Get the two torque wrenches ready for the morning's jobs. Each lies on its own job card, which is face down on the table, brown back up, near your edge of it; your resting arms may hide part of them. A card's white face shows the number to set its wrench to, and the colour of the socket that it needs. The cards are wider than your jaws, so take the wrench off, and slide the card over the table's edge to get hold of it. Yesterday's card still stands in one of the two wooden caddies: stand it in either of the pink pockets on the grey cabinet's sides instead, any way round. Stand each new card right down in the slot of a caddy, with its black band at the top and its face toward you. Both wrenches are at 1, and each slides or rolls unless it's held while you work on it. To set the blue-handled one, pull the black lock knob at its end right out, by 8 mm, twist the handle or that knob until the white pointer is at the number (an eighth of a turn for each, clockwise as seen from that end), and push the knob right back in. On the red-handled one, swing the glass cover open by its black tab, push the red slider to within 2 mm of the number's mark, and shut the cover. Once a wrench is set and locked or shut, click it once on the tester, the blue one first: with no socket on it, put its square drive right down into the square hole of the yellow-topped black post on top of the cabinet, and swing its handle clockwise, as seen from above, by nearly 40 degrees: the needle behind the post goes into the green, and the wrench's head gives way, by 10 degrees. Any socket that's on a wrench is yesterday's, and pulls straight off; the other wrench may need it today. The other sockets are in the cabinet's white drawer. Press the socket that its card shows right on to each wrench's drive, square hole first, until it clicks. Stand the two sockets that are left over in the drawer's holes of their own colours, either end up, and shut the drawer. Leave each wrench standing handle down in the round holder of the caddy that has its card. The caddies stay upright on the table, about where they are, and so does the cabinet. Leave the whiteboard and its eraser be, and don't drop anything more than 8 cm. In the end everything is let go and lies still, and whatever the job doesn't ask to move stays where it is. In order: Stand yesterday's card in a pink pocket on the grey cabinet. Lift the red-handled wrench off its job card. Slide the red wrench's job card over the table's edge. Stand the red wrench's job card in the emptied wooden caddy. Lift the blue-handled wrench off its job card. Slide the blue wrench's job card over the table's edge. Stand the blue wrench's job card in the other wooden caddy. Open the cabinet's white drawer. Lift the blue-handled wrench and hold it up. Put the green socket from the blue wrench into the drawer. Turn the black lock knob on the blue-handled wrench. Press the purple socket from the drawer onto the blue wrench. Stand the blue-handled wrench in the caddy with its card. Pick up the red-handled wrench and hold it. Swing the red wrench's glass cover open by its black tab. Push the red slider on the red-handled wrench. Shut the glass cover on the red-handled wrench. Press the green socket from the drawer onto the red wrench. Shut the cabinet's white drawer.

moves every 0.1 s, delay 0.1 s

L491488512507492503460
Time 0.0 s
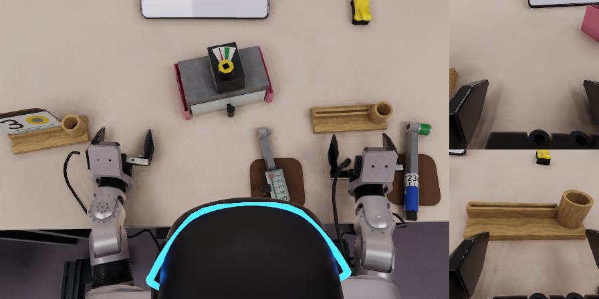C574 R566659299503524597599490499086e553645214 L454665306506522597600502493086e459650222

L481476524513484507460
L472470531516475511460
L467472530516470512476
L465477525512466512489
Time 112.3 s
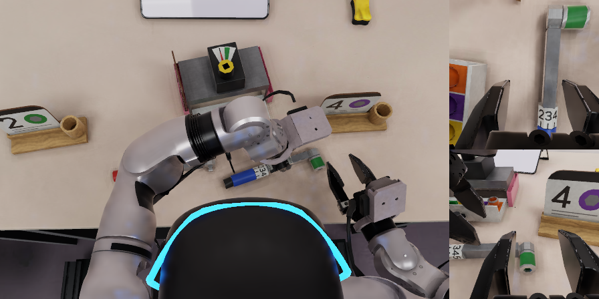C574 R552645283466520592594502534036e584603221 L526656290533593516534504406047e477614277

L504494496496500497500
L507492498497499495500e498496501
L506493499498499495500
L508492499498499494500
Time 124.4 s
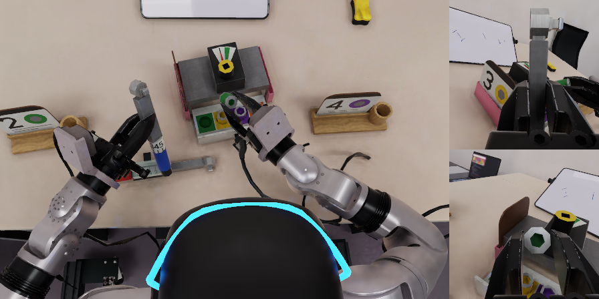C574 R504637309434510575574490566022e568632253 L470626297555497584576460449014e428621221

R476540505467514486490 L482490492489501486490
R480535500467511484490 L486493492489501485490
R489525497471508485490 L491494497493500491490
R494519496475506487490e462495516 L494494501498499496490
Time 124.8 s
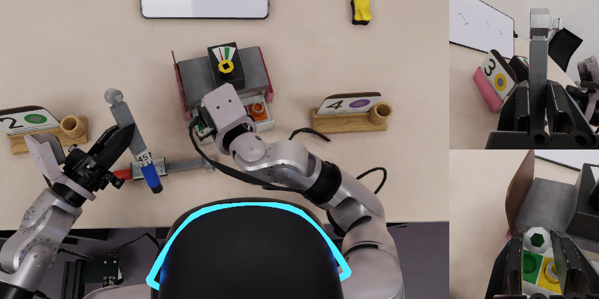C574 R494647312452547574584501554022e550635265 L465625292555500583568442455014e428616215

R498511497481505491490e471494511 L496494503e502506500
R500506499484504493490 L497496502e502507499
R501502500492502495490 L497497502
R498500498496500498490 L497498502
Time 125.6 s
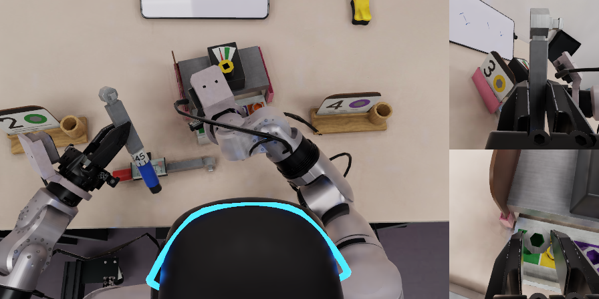C574 R494650312466571562589504545022e540632269 L464623293555500584567440456014e428617214

R496497499502498499490
R498499499
hold
hold
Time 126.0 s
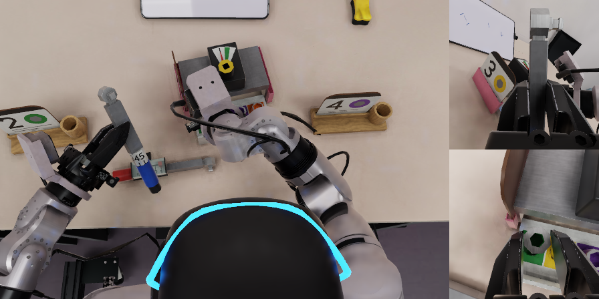C574 R493650312465570562588503547022e539632270 L464623293554500584567440456014e428617214

hold
hold
R499508500497502499490
R499515501495504498490
R500522501493506497490
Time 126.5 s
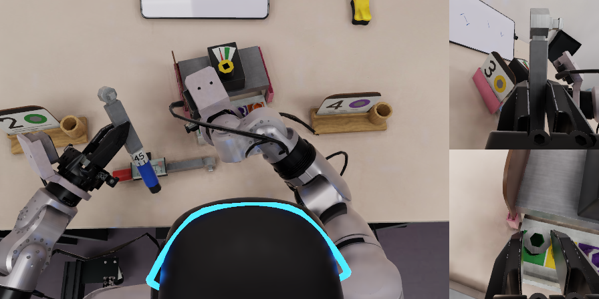C574 R492651312466571561589503546022e539632270 L464623293554500584567440456014e428617214

R501522502493506496490
R500515501495504498490
R501507501497502499490
R501502501
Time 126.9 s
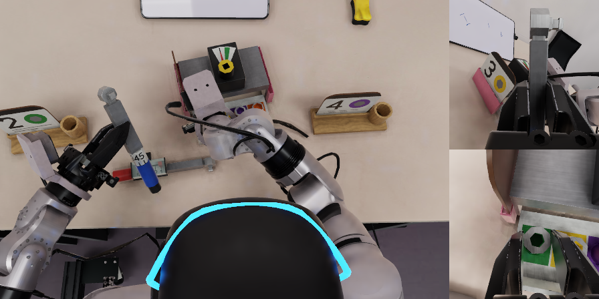C574 R492657312472576558591503541022e536632269 L464623293554500584567440456014e428617214

hold
hold
hold
hold
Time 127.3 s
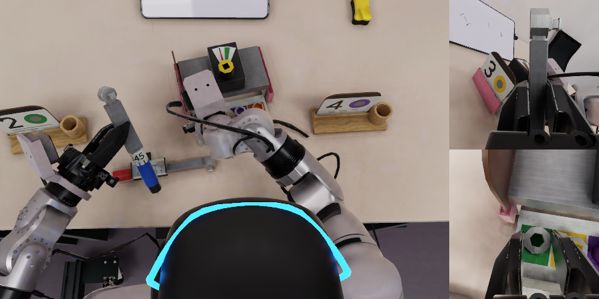C574 R492657312472577558591503540022e536632269 L463623293554500584567440456014e428617214

R500501499
R500502498
R500502498
hold
hold
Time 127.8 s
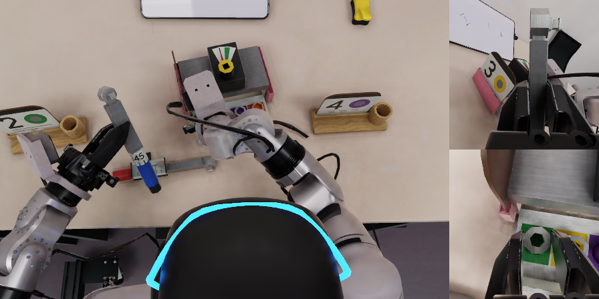C574 R492657312472577558591503540022e536633269 L463623293554500584567440456014e428617214

hold
hold
hold
R500501500
R500502500
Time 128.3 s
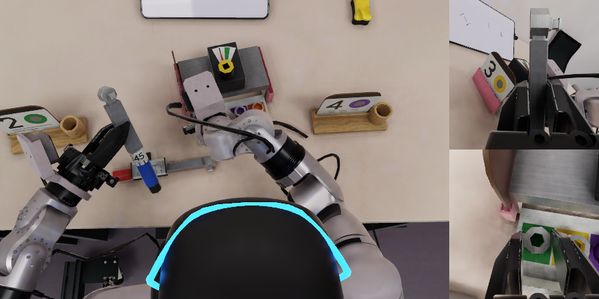C574 R492658312472577558591503540022e536633269 L463623293554500584567440456014e428617214

R500502500
R500503500
R500503500
R500503500
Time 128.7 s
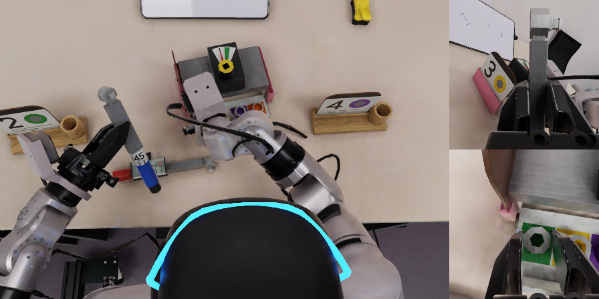C574 R492658312472577558591503540022e537633269 L463623293554500584567440456014e428617214

R500505501
R500508501
R500508500
R500500500500500500490
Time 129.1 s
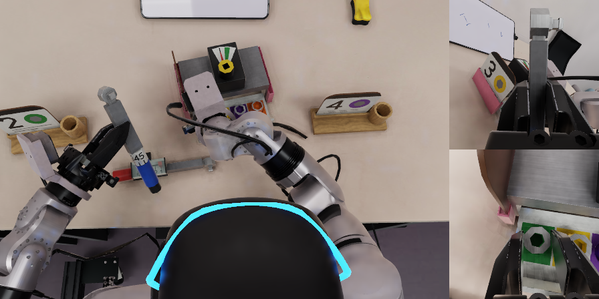C574 R492659312472576559592503540022e537633269 L464623293554500584567440456014e428617214

R500500500500500500490
hold
hold
hold
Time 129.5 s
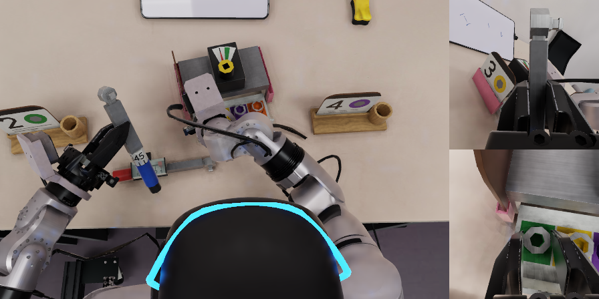C574 R492660312472576559592503540022e537633269 L464623293554500584567440456014e428617214

R500501500500500500514
R500501500500500500506
hold
hold
hold
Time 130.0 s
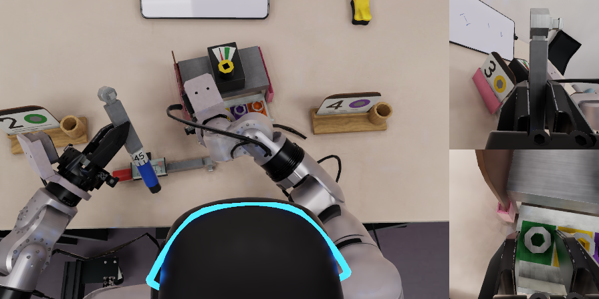C574 R492660312472576559591503540028e537633269 L464623293554500584567440456014e428617214

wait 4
R501490497501499501500
R503480493503497502500
R501473490508492505500
R501472491513488507500
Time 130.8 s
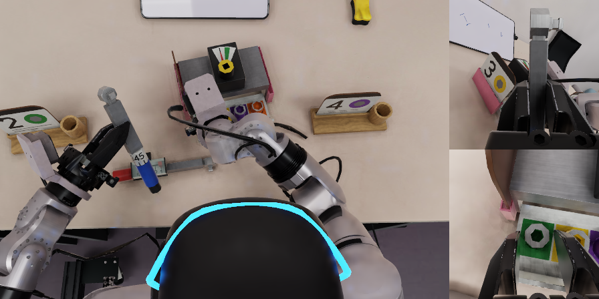C574 R493657311470574560591503542028e538634268 L464623293554500584567440456014e428617214

R503477497518492506513
R505481503522498506513 Le502508499
R511485504526502504508 Le503510499
R516485503530502502500
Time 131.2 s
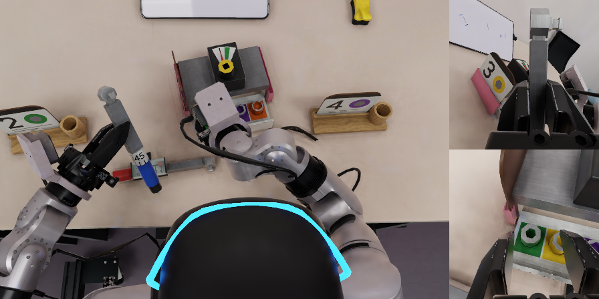C574 R496652309461559571588500548039e546637264 L464623293555499584566440456014e429618214

R518483498532499499500
R519482495533498498500
R519482491534495493500 L495497514502492506490
R518482487534493490500 L490494528505485512490
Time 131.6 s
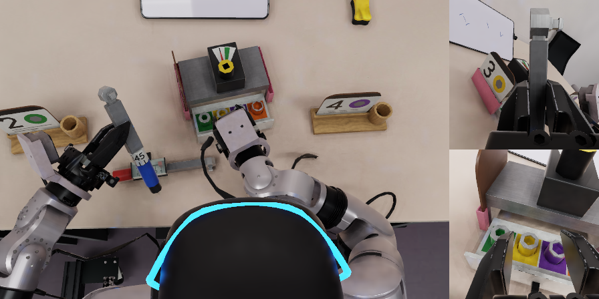C574 R504650308463532587587481544040e557639255 L463623293554500584568441457014e429620215

R516482484534490485500 L485492536506477512490e500515524
R515483482533488482500 L481494536504473510490e502518526
R512485481531487479500 L479500531500470501490
R511489480529486477500 L480506526497470494490
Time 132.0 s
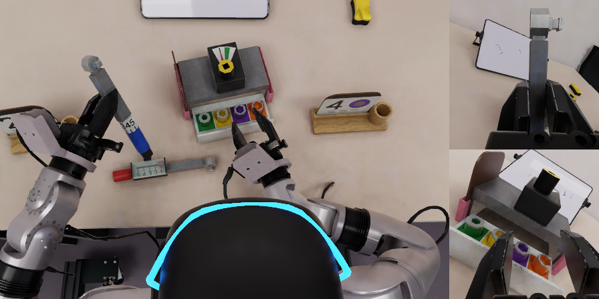C574 R512647304456504590575447539040e569634249 L458620306528500596585453475014e429625223

R510492479528487476500e518483488 L485514518494471484490
R509494479527487475500e516483489 L491519513492473478490
R508495480527486474500 L504526505491476473490
R508496481527486473500 L513529500490479471490
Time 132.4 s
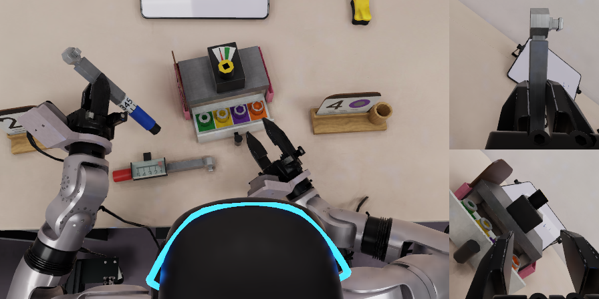C574 R517645298442490581550417526040e576628246 L454625313493506600576436509014e436635231

R508497480527486474500 L531531491491486469490
R508499480526485474500 L544531486492491467490
R508502480525484474500 L558526482494500468490
R508505479524484475500 L565520481496506471490
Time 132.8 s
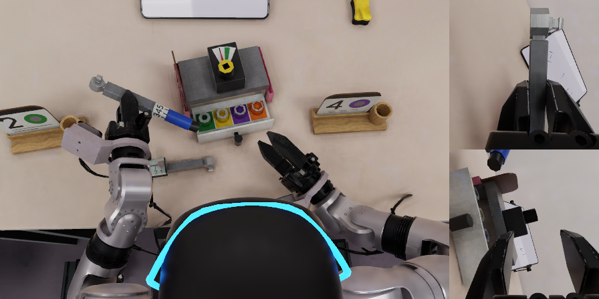C574 R521644292425488565518402502040e580620245 L464636311480525595540414531014e450647234

R508510479519485478500 L558518481496510479490
R509514481514487480500 L549517481495510485490
R509516482511488481500 L540516482495510489490
R510516483510489482500 L538517483494510490490
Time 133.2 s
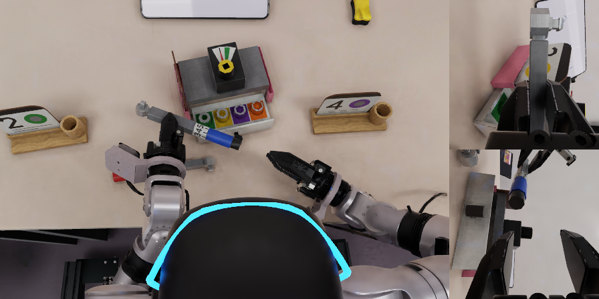C574 R524646286412496548494402481040e582615245 L479645305493537593520409537014e461651229

R507511489506493488500 L528508489497507494490
R505506495503497494500 L520500495499506496490
R503502499 L513495498502504498490
R504502500 L511495499502503498490
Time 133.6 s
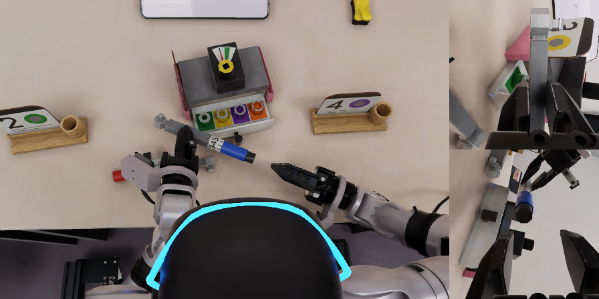C574 R525649283408503540485405473040e582614245 L484649301499542591516411542014e464652226

R504501500 L511494499502504498490
R504501501 L511494499502504498490
R503501500 L509494500502503499490
R502501500 L507496500
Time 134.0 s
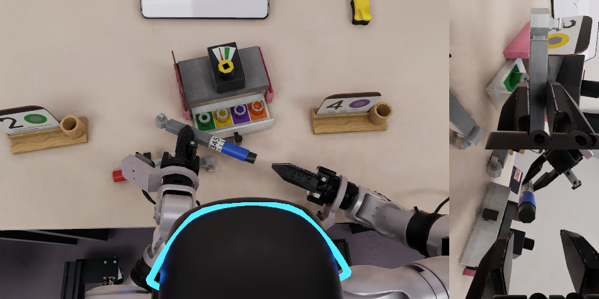C574 R526649283408504540484405473040e582613245 L485648301500541591516410541014e464652226

L503497500
hold
hold
hold
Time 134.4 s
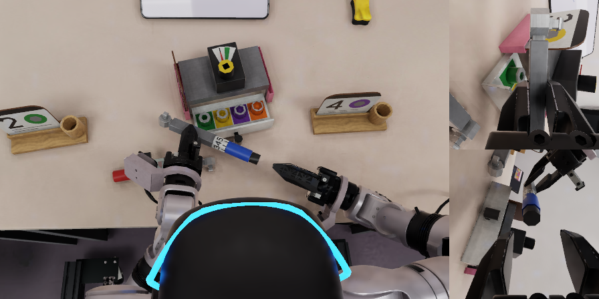C574 R526649283409504540484405473040e582613245 L487648301502540591516410540014e464652226

hold
R493502504500500500492
R486504507500500500492
R484503508500500500495
R486501508
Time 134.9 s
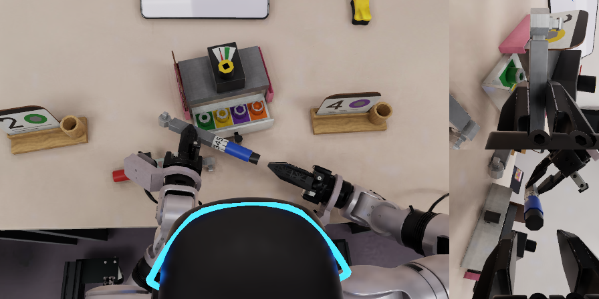C574 R523650284408504540484405473033e582615246 L486648301502540592516410539014e464652226

R487500507
R486499507
R490499505
R494498502
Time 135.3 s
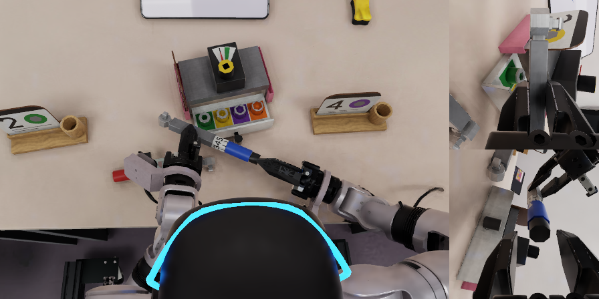C574 R519651286409505540483405473033e580617247 L486648301502540592516410539014e464652226

R497498501
R497497501
R497497501
R497498500
R498498500500500500468
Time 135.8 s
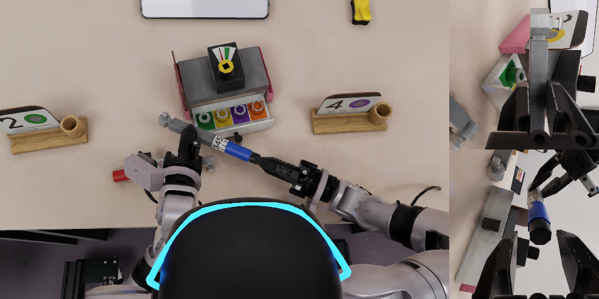C574 R519651287409505540483405473033e580618248 L486648301502540592516410539014e464652226

R499499500500500500468
R500500500500500500482
R500500501500500500483
R500500501500500500483
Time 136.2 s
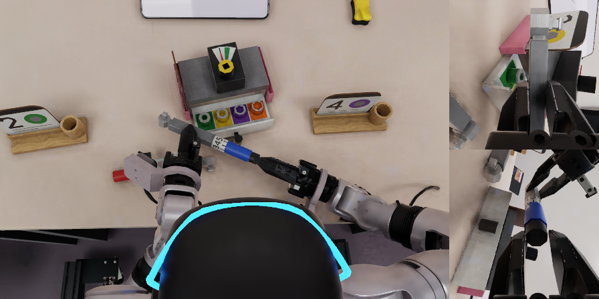C574 R518650287408504540484405473019e580618248 L486648301501540591517410540014e464652226

R500500500500500500483
R500501500
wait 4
R503500499
R506500497
R509500496
R510501496
R507500497
R505500498
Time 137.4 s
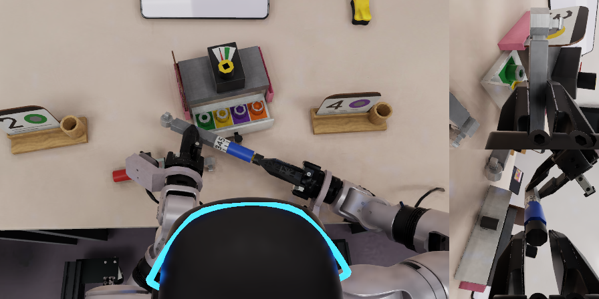C574 R520650286408504540484405473019e581617247 L487648301503540591517410539014e464652226

R503500499488500505490
R503500499475500511490
R502501499466500515490
R503501499464501516490
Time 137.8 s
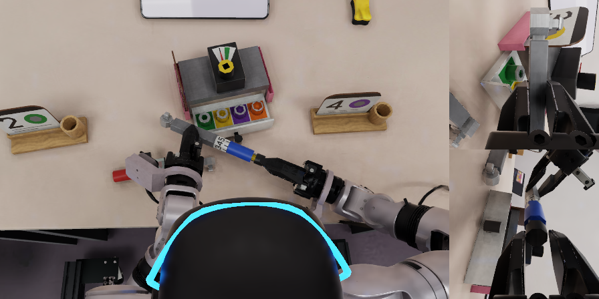C574 R521650286408504539491401488019e581616248 L487648301503540591516410539014e464652226

R503501499463501517490
R503501499462501517490
R503502499462501517490
R502502499463501516490
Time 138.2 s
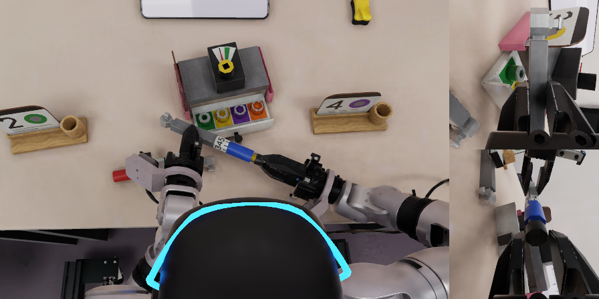C574 R521650286407503537510405531019e580615249 L487648301503541591516410540014e464652226

R502502499463501516490
R503502500463501516490
R503502500462501516490
R503502500463501516490
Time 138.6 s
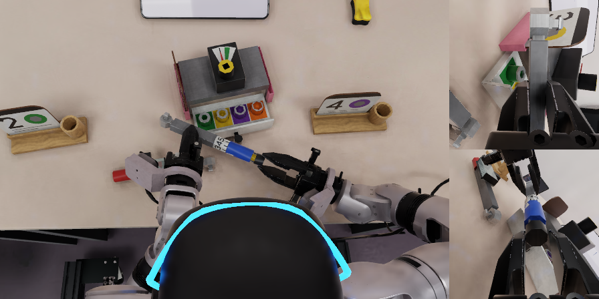C574 R521650286407501537526431567019e579616251 L487648301502541591516410540014e464652226

R503502499463501516490e499503499
R503503499463501516490e500502499
R503503499463501516490
R502503499463501516490
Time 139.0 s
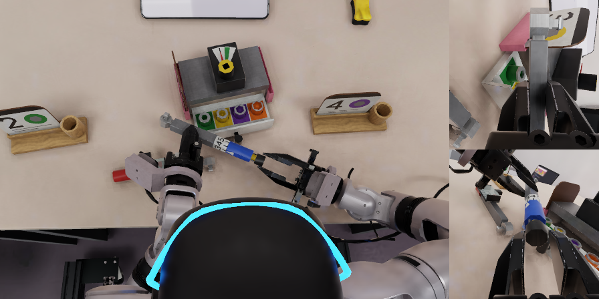C574 R521650286407500537536472589019e579616252 L487648301502541591516410540014e464652226

R502504499462501516490
R502504498462501516490
R502504498462501516490
R502504498462501516490
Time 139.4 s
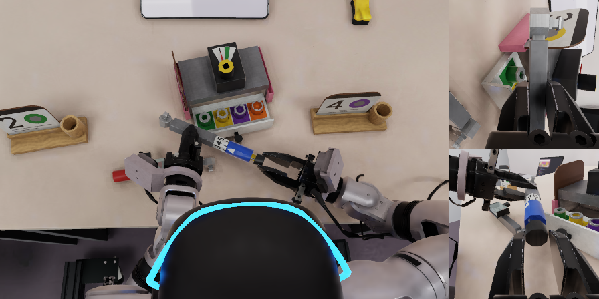C574 R521650286407498538537519591019e579615253 L487648301502540591517410540014e464652226

R502504498474500511490
R502504498486500505490
R502503498495500500490
R501503498
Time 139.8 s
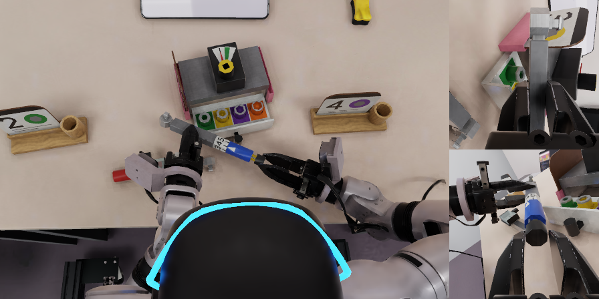C574 R521650286408497538533546582019e579614253 L487648301502540591517410539014e464652226

R498503499
R494503501
R490503503
R488503503
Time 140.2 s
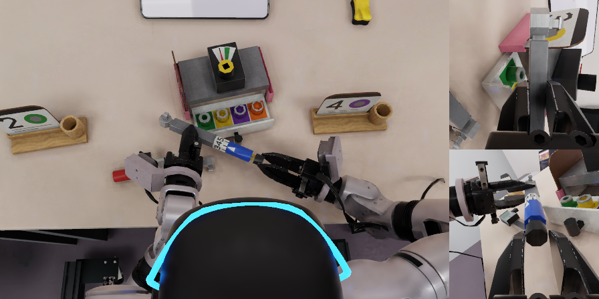C574 R520650287408498539533547582019e579614254 L487648301502540591517410539014e464652226

R492503502e499505499
R496502500
R498502500 L503500500
R498501500 L503499500
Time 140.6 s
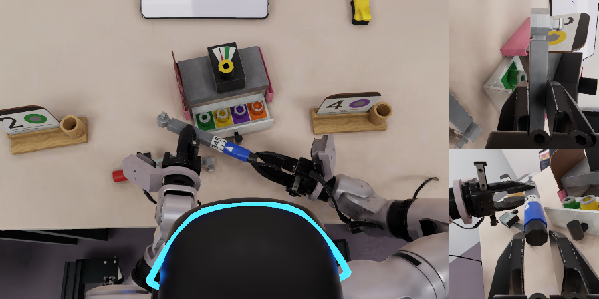C574 R518650287408498538533547582019e578615254 L486648301501541591516410540014e464652226

R498502499 L503499500
R499502499 L503499500
R499502499 L502499500
R498502499 L502500500
R499502499499500500517 L503499500
R500502499499500500517 L502499500
R501501498499500500513
